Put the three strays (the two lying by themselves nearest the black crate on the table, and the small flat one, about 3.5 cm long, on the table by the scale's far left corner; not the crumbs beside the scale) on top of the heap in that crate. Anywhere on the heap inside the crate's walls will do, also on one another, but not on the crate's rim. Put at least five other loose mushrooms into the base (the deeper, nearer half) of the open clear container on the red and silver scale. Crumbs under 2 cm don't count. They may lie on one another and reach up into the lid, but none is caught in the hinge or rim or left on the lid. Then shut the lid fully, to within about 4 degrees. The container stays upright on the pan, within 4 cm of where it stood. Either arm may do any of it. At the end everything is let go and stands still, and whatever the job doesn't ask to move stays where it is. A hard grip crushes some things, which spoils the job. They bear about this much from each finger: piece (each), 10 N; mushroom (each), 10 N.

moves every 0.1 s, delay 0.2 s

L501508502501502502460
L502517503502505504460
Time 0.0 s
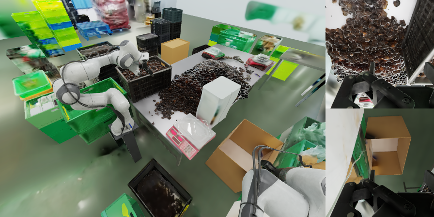C548 R620651286537588530440498580087e511609183 L470648490540586532439499579087e358610387

L503532506504510509460
L506544510507515513460
L509555514508521518460
L512563515509526522464
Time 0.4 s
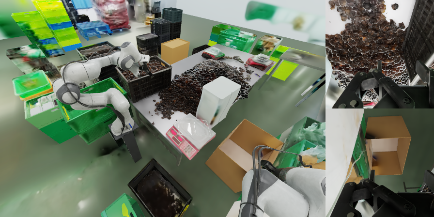C548 R620651286537588530440498580087e511609183 L469653490537587532443494582059e358609388

L514565515508530524474
L515565515507532526484
L514563516505533526494
L514561516504534527500
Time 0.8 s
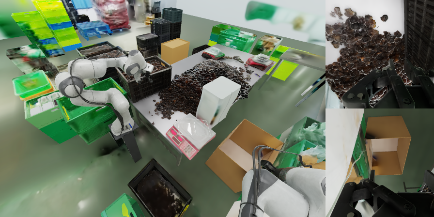C548 R620651286537588530440498580087e511609183 L470671493525591533467476591021e364601394

L514561516503534527500
L514560517502535527500
L515559518500535527500
L516559520499534527500
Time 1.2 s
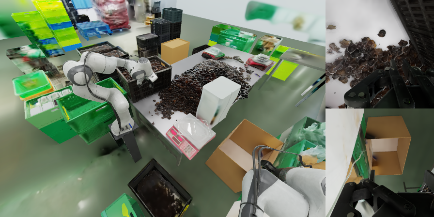C548 R620651286537588530440498580087e511609183 L471689495510594532506468594018e376590405

L517561521497534527500
L518564522496534527500
L519565522495532525500
L519566522495530523500
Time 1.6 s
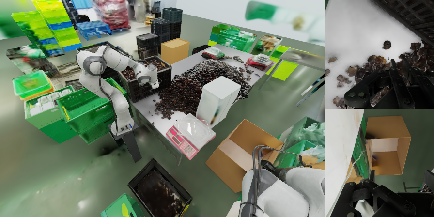C548 R620651286537588530440498580087e511609183 L472706498494595530545475586018e394583419

L518559520495525519500
L516552519496520516500
L515539516497515511500
L514528514498511507500
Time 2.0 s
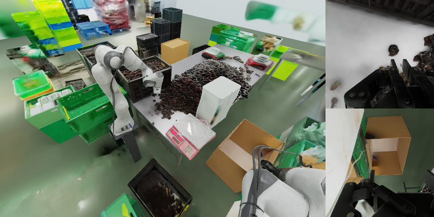C548 R620651286537588530440498580087e511609183 L474724501481594529570492571018e415582433

L512516511499508504500
L510507509500505502500
L509502507501504501500
L508500506501503500500
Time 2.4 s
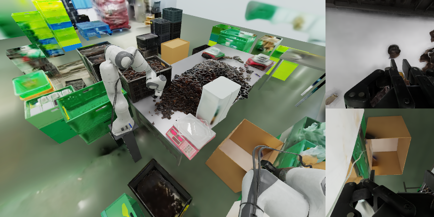C548 R620651286537588530440498580087e511609183 L476732503476593528576500565018e426585440

L507499505501503500500
L507500504501503500500
L506500503
L504501502
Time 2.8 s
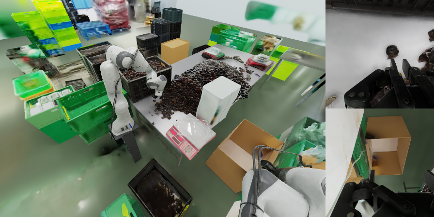C548 R620651286537588530440498580087e511609183 L477732504476593528577500563018e427586441

L502502502
L501501501
L500501501
hold
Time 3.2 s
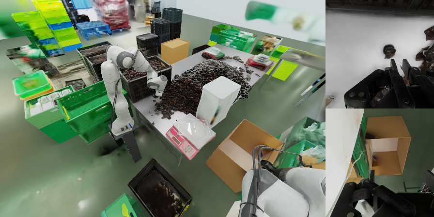C548 R620651286537588530440498580087e511609183 L478733505477593529578500562018e428586441

hold
hold
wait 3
L494505502500498500529
L489511504500496500529
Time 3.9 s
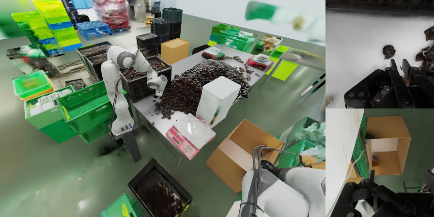C548 R620651286537588530440498580087e511609183 L478733505477593529578500562018e428586441

L484519507500495500526
L482525508500494500516
L483529507500494499507
L486531507500495499500
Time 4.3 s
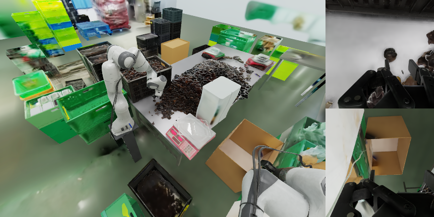C548 R620651286537588530440498580087e511609183 L476734506476593529578500563040e429586442

L490528506500497499500
L493525506
L496519506
L498515506
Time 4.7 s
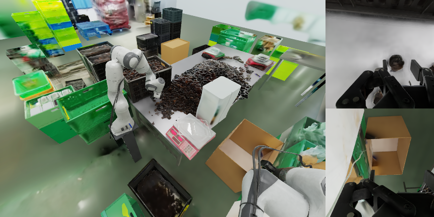C548 R620651286537588530440498580087e511609183 L471743509475593528576501565047e434589447

L499510505500497499500
L500508503500497499500
L500506502501497499500
L500506501501497499500
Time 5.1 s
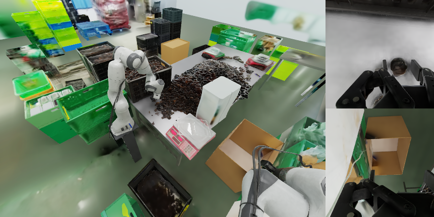C548 R620651286537588530440498580087e511609183 L470747510475593528576501565047e437592450

L500506501
L500507501
L500508501
L500509500
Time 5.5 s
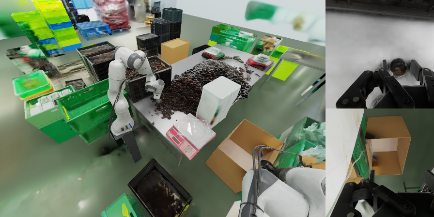C548 R620651286537588530440498580087e511609183 L470748510475593528576501565047e438592451

L500509500
L499509499
L499509499
L499509499
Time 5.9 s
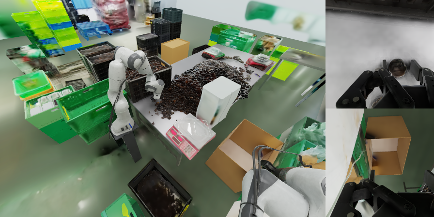C548 R620651286537588530440498580087e511609183 L471748510475593529576500565047e438592451

L499509499
L499509499
L499509499
L499509499
L499503499499501500506
L499496498499505500506
L499496499499504500505
L499495499499503499500
L499495499
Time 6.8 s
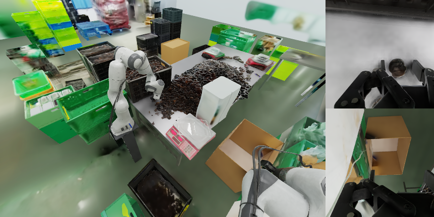C548 R620651286537588530440498580087e511609183 L471748510476593529577500564054e438592451

L498495499
L498495498
L498495498
L498496498
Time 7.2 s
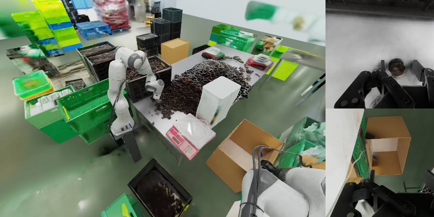C548 R620651286537588530440498580087e511609183 L471748511476593529578500562054e438592451

L498496497
L499496496
L499496496
L500497497
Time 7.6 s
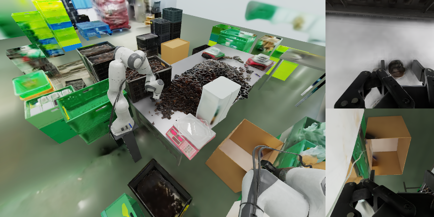C548 R620651286537588530440498580087e511609183 L470748511477593529578500562054e438592451

L499498498
hold
hold
hold
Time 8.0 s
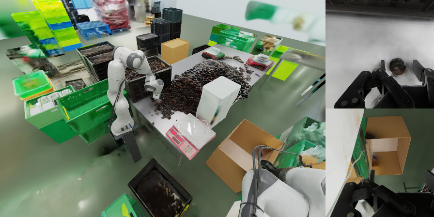C548 R620651286537588530440498580087e511609183 L471747510478593529578500562054e436591450

hold
hold
L500501501501500501477
L500501501501500501477
L500501501501500501480
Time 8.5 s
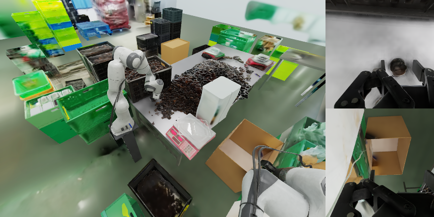C548 R620651286537588530440498580087e511609183 L470747510478593529579500562052e436591450

L500501501500499501490
hold
hold
hold
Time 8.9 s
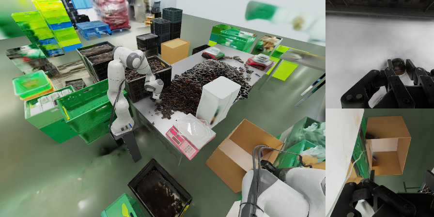C548 R620651286537588530440498580087e511609183 L470747510478593529579500561030e436591450

hold
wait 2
L502500501
L502499500
L502498500
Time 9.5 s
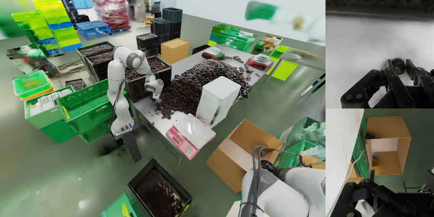C548 R620651286537588530440498580087e511609183 L470747510477593529578500562030e436591450

L503494498
L504489497
L505480494
L506470492
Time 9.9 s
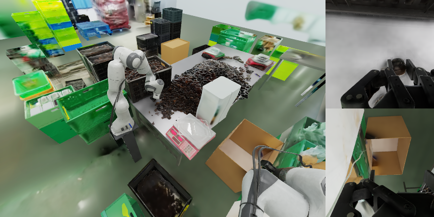C548 R620651286537588530440498580087e511609183 L470747510476593529578500563030e436591450

L508459489
L509450485
L504459486
L499472488500503499500
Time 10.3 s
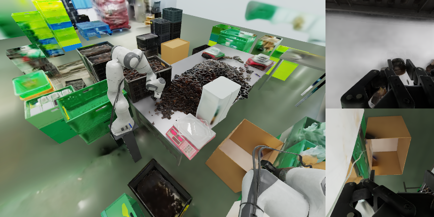C548 R620651286537588530440498580087e511609183 L474741509475593528577501564030e433589447

L494485490
L491494492
L492498493
L493498494
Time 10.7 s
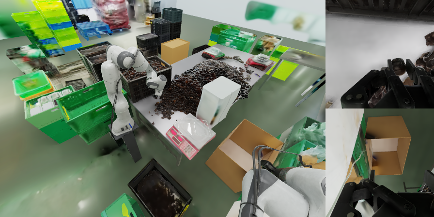C548 R620651286537588530440498580087e511609183 L476733507476592530577499563030e428586442

L495497496
L497496498
L499496500
L500498501
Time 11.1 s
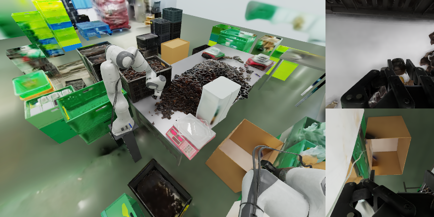C548 R620651286537588530440498580087e511609183 L474733505476593529578501562030e427586441

hold
hold
L501502500
L502502500
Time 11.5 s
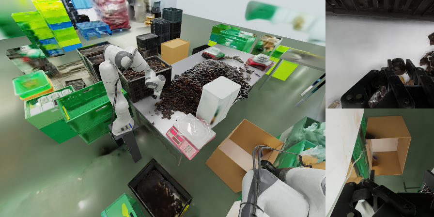C548 R620651286537588530440498580087e511609183 L474732505477593529579500562030e425585440

L502502500
L502502500
L502502500
L502502500
L502502500
L502502501
L501502501
L501502501
L501502501
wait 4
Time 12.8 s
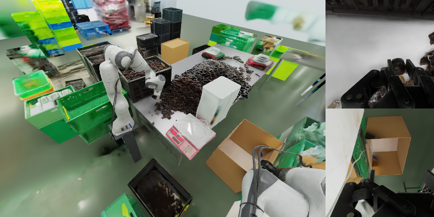C548 R620651286537588530440498580087e511609183 L474732505477593529579500562030e425585440

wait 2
L499491502
L498482503
L494466503
L490450504
L483430504
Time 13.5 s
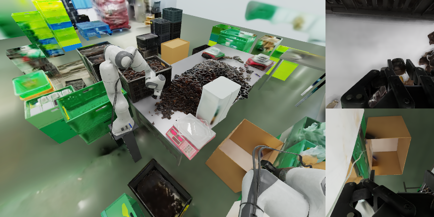C548 R620651286537588530440498580087e511609183 L475731506478593529578500562030e424585440

L479415504
L476405502
L474401500
L474403499
